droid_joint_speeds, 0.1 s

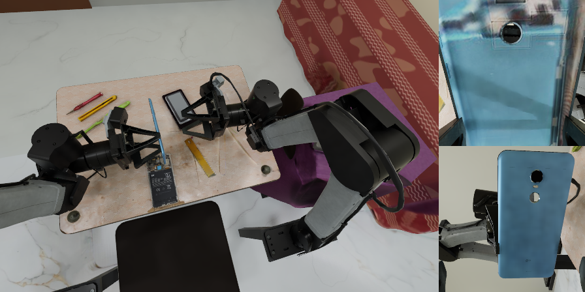R joints 14 113 42 74 -75 89, 328 -64 162, 2 100 1, 6 1 -100, 98. L joints -23 110 37 65 63 -83, 299 19 140, 6 -100 -6, 0 -6 100, 72. Camera 91 -22 614, 33 -21 -92, -25 -96 12

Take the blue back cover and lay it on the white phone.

[0.07, -0.01, 0.06, -0.41, 0.03, -0.17, 0.00, -0.02, 0.16, 0.05, -0.06, -0.03, -0.06, 0.33]
